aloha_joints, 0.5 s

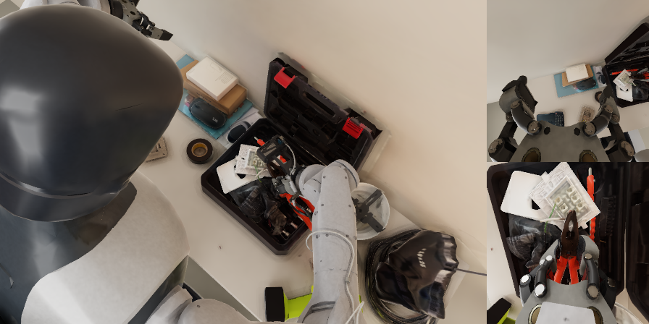R joints -40 -59 33 -80 -45 -43 50, 443 -48 65, 8 58 -81, 99 -13 0, 33. L joints 80 -52 -112 -124 38 -6 -77, 457 361 337, 78 -18 -60, -24 -97 -2, 121. Camera -3 -321 1211, 33 29 -90, 67 -74 0
[1.398, -0.908, -1.959, -2.166, 0.659, -0.099, -1.338, 1.00, -0.698, -1.026, 0.572, -1.399, -0.783, -0.745, 0.869, 0.28]

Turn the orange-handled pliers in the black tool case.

[1.398, -0.908, -1.959, -2.166, 0.659, -0.099, -1.338, 1.00, -0.699, -1.030, 0.564, -1.387, -0.782, -0.747, 0.878, 0.42]
